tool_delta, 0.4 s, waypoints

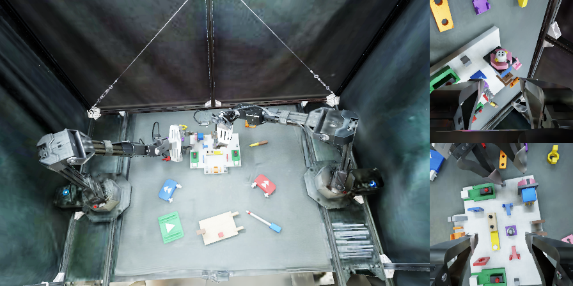R -14 939 466, -42 90 -8, 9 13 99, 64. L -116 962 484, 55 63 54, 3 -67 74, 45. Camera 1036, -2 90 43, 100 2 0

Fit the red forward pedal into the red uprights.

R394438479506469538501 L465509454536479517501
